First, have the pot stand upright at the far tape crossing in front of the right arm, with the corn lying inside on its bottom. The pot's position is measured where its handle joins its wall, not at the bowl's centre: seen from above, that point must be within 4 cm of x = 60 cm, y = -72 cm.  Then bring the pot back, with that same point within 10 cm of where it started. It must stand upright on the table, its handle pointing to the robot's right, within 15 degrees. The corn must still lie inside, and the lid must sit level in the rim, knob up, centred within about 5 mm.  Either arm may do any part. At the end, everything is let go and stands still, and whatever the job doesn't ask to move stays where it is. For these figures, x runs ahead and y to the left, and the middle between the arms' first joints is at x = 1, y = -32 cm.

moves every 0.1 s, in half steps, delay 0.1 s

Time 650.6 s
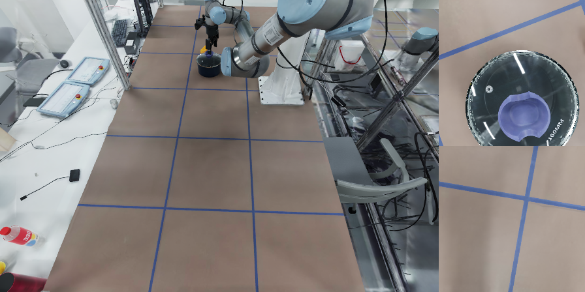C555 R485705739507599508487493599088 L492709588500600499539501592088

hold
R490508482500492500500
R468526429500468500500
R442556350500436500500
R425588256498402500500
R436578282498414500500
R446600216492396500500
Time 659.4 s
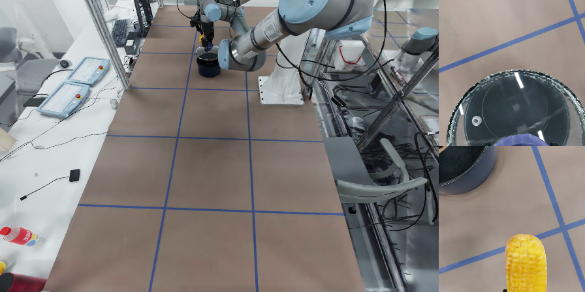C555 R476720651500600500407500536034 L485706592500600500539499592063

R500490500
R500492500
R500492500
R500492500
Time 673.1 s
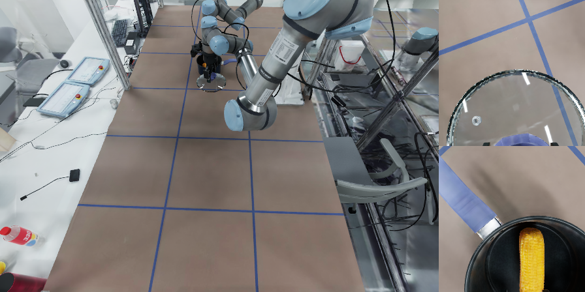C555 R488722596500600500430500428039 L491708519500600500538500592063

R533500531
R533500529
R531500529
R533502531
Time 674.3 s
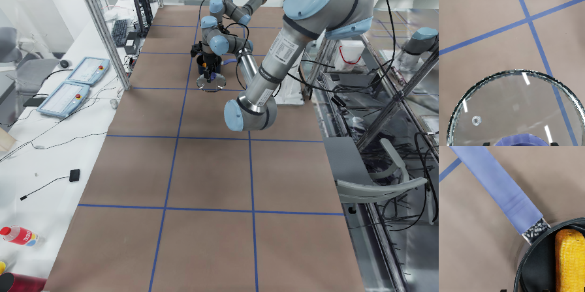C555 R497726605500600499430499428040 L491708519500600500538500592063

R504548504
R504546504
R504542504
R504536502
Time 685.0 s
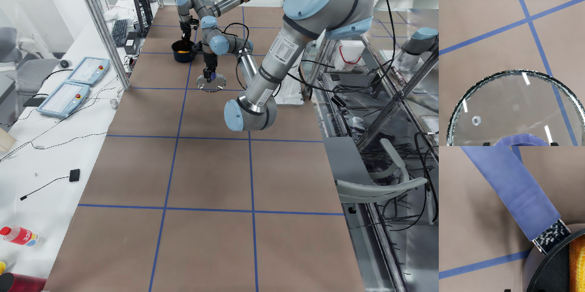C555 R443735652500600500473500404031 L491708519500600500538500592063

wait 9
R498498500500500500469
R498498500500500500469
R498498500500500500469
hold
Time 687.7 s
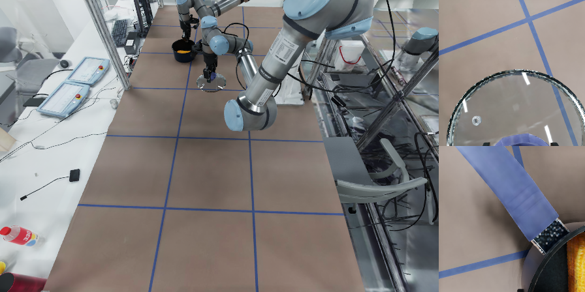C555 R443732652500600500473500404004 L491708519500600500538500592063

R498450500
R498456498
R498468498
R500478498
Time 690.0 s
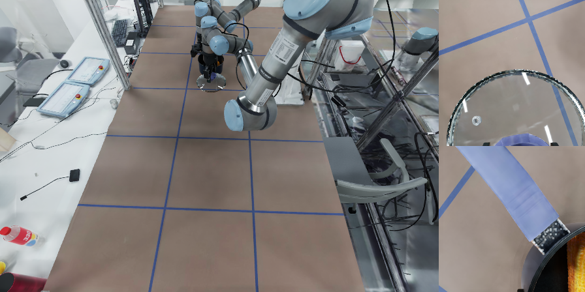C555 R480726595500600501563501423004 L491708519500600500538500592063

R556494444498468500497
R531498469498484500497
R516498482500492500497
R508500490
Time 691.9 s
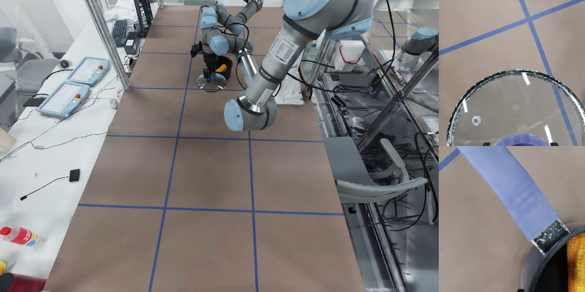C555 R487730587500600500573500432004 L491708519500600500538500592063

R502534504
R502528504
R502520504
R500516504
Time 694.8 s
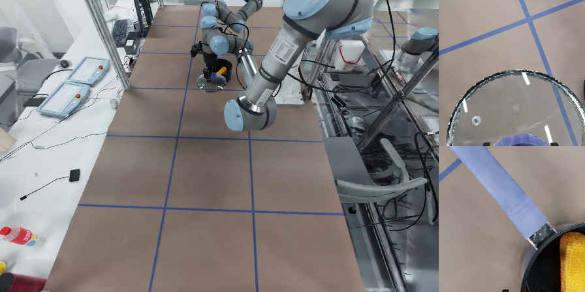C555 R487723588500600500573500432036 L491708519500600500538500592063

R498466498
R498476498
R500486498
R500492498
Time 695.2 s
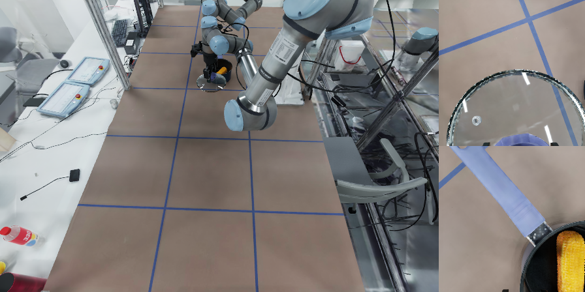C555 R487719588500600500573500432036 L491708519500600500538500592063

R500494498
R500496498
R498496498
hold
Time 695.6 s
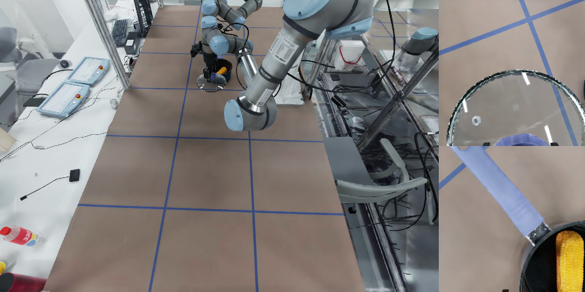C555 R487719588500600500573500432036 L491708519500600500538500592063

hold
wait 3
R495498530
R483490600
R475476689
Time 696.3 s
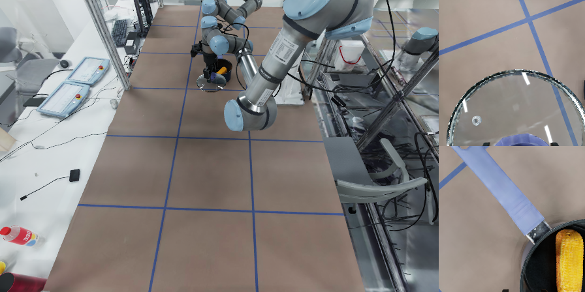C555 R487718590500600500573500432036 L491708519500600500538500592063

R475460763
R482462728
R496454732
R505460688
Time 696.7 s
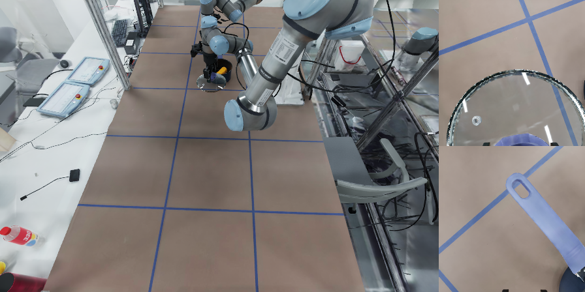C555 R483714617500600500573500432036 L491708519500600500538500592063

R506470634
R506480586
R505490546
R503494522
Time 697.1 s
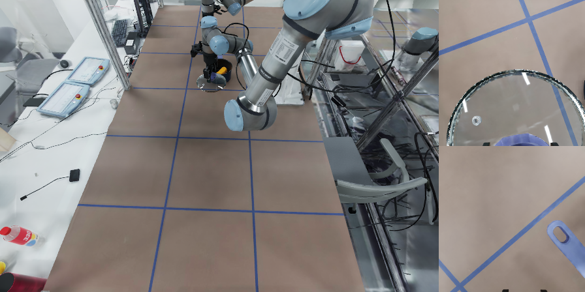C555 R484711632500600500573500432036 L491708519500600500538500592063

R502498512
R502500504
hold
hold
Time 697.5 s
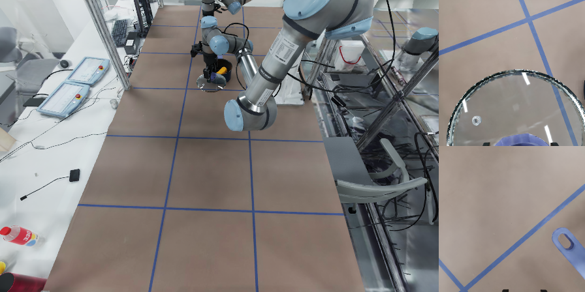C555 R484710634500600500573500432036 L491708519500600500538500592063

hold
hold
hold
hold
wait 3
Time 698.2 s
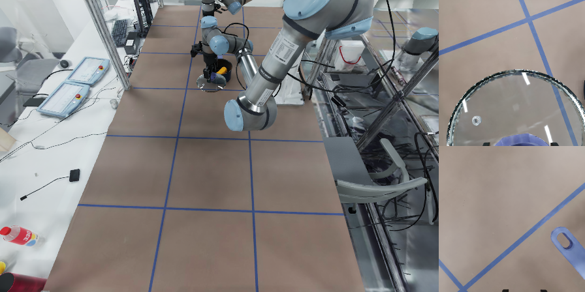C555 R484710634500600500573500432036 L491708519500600500538500592063

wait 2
L505506530
L521518611
L552528714
L550524701
L581518762
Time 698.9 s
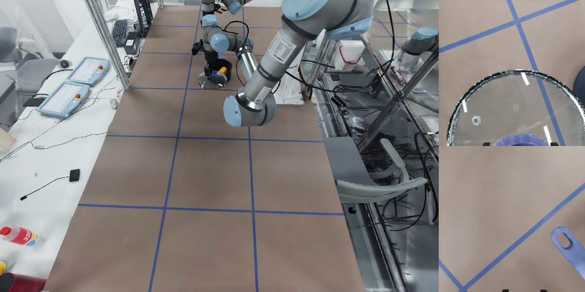C555 R484710634500600500573500432036 L493710533501600500538500592063

L569510700
L588500724
L585494696
L566492650
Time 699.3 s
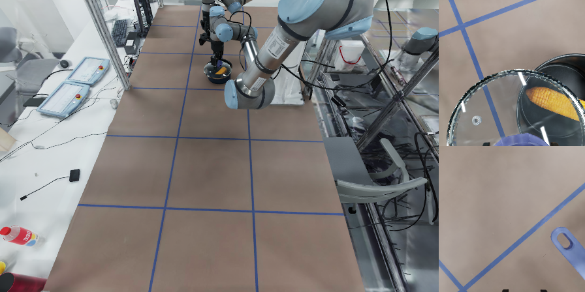C555 R484710634500600500573500432036 L501712556501600500538500592063

L547492599
L528494557
L515496528
L508498514
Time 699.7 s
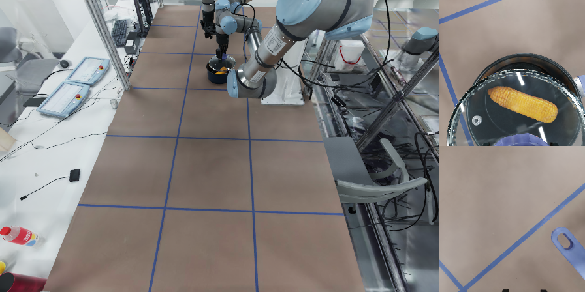C555 R484710634500600500573500432036 L507711570501600500538500592063

L504498508
L502498506
L502500502
hold
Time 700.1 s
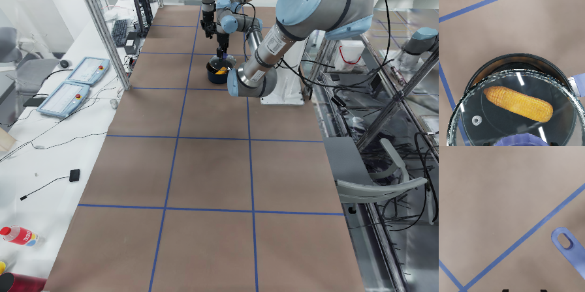C555 R484710634500600500573500432036 L508711572500600500538500592063

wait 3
L490504502
L484508506
L476512507
L472514511
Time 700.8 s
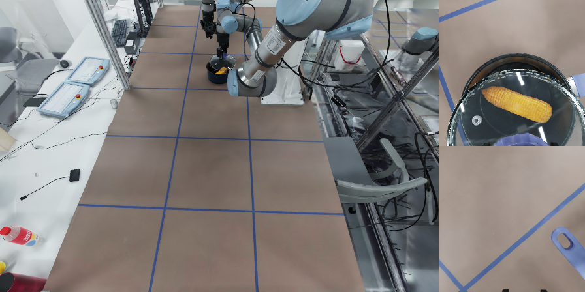C555 R484710634500600500573500432036 L508712572501600500539500592063

L470512513
L474510511
L478512509
L482514508
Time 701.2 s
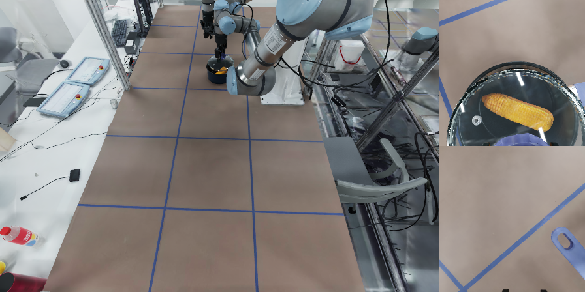C555 R484710634500600500573500432036 L505713573501600500539500592063

L486514506
L488514504
L490514504
L492510502
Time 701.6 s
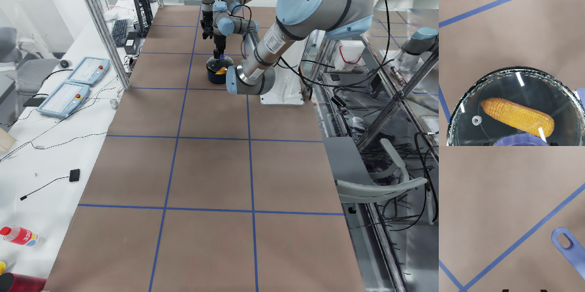C555 R484710634500600500573500432036 L504715574501600500539500592063

L494508502
L494504502
L496502502
L496502500
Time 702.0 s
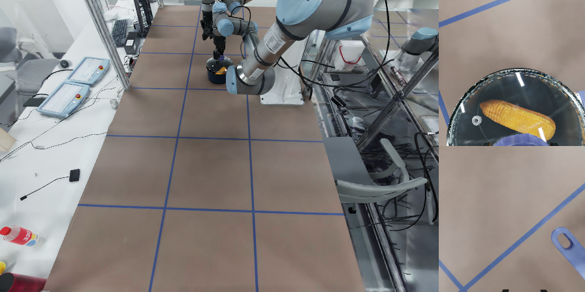C555 R484710634500600500573500432036 L503716574501600500539500592063

hold
hold
L496500500
L498502500
hold
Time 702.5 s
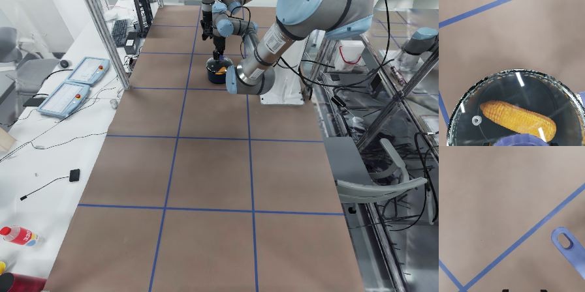C555 R484710634500600500573500432036 L503717574500600500538500592063

L500504500
L500506500
L500506500
L502506500
L502508500
L502508500
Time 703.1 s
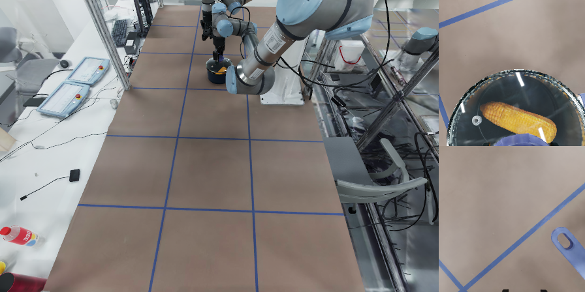C555 R484710634500600500573500432036 L502717574500600500539500592063

L502508500
L502508500
L502510500
L504508498
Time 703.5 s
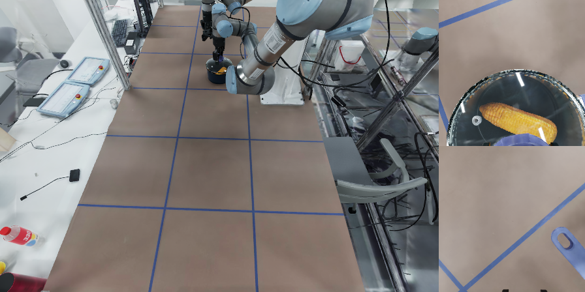C555 R484710634500600500573500432036 L502718574500600500539499592063

L504508498
L504510498
L504510498
L504510498
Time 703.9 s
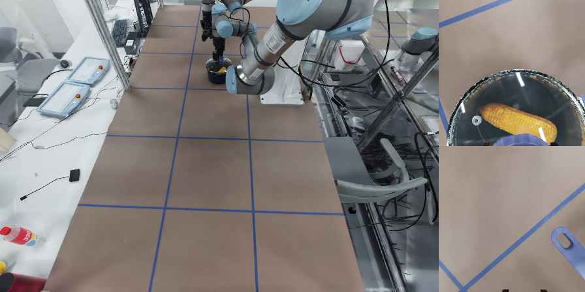C555 R484710634500600500573500432036 L502718574500600501539499592063

L504512498
L506512498
L504512498
L504508498
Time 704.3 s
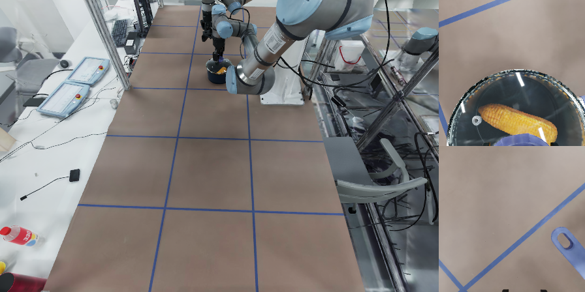C555 R484710634500600500573500432036 L502719575500600501539499592063

L504508496
L504506496
L504504496
L502504496
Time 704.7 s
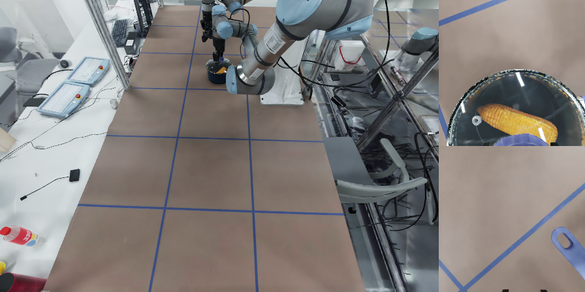C555 R484710634500600500573500432036 L502720574500600500539499592063

hold
hold
hold
L500500500500500500525
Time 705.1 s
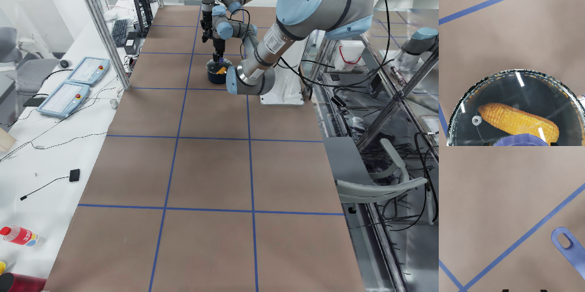C555 R484710634500600500573500432036 L503720574500600500538500592063

L500500500500500500525
L500500500500500500525
L500500500500500500525
L500500500500500500521
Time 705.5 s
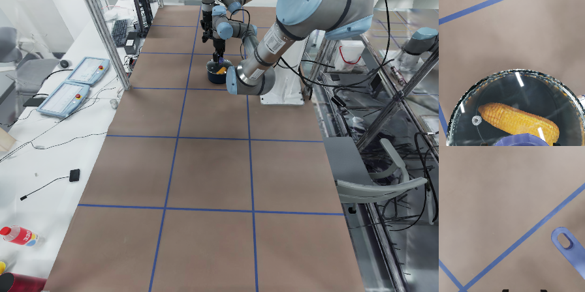C555 R484710634500600500573500432036 L503720574500600500539500592083

L500498500500500500505
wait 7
L500488502
L500476502
L500466502
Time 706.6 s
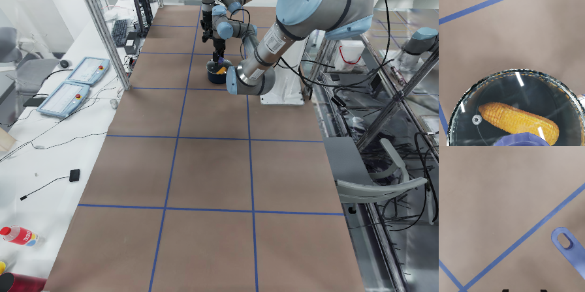C555 R484710634500600500573500432036 L503720574500600500538500592088

L500462502
L500456502
L502454500
L508454498
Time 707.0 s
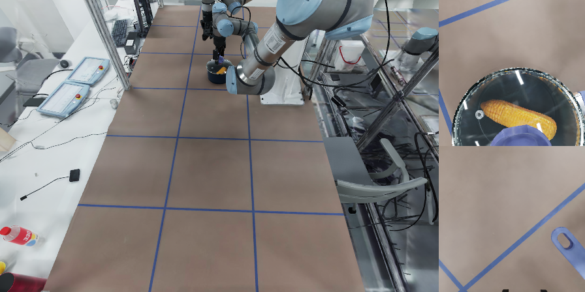C555 R484710634500600500573500432036 L503716574501600500538500592088

L512452496
L516452494
L514458494
L518460490
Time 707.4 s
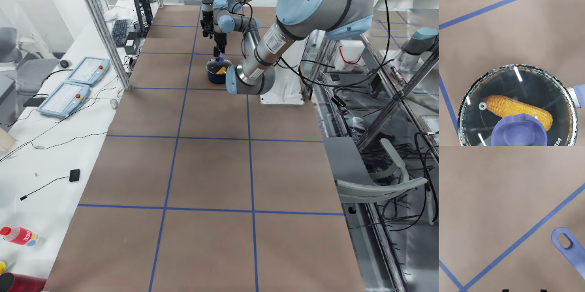C555 R484710634500600500573500432036 L505710573501600500539500592088

L520462489
L522462487
L522466489
L516476492
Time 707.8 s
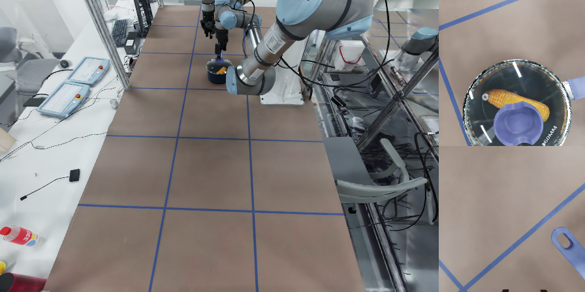C555 R484710634500600500573500432036 L507705572500600500539499592088

L510486494
L506494496
L504498498
hold
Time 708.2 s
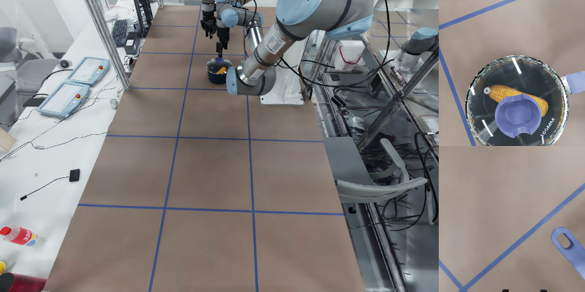C555 R484710634500600500573500432036 L508703572500600500539499592088

hold
hold
hold
hold
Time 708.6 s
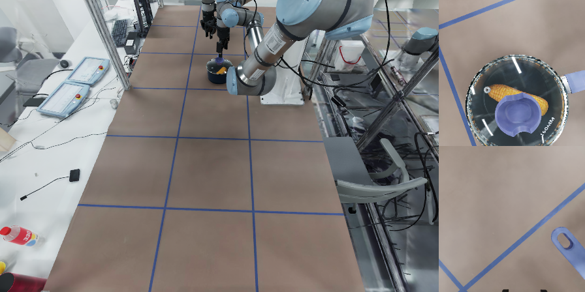C555 R484710634500600500573500432036 L509703571500600500539500592088

hold
hold
hold
hold
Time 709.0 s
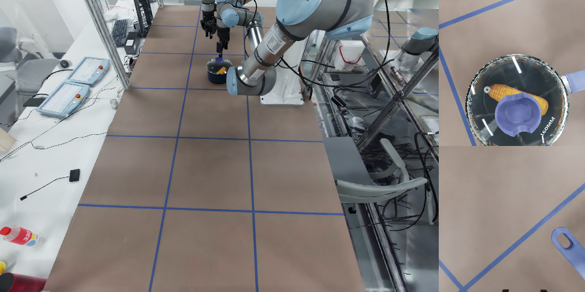C555 R484710634500600500573500432036 L509703571500600500539500592088

hold
hold
hold
hold
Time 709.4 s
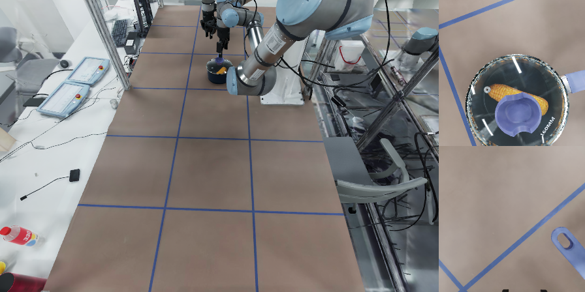C555 R484710634500600500573500432036 L509703571500600500539500592088

done
